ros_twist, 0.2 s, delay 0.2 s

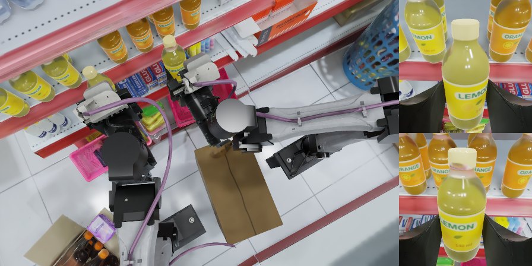R 327 24 744, 100 -1 9, -1 -100 1, 46. L 346 186 741, 100 0 -2, 0 -100 0, 45. Camera 78 109 1229, 18 -11 -98, -50 -87 0

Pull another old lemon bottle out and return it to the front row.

right_twist: {linear: {x: -0.001, y: -0.003, z: 0.006}, angular: {x: 0.00, y: 0.00, z: 0.00}}
right_gripper: {position: 0.000}
left_twist: {linear: {x: -0.001, y: 0.001, z: -0.002}, angular: {x: -0.03, y: 0.01, z: 0.02}}
left_gripper: {position: 0.000}
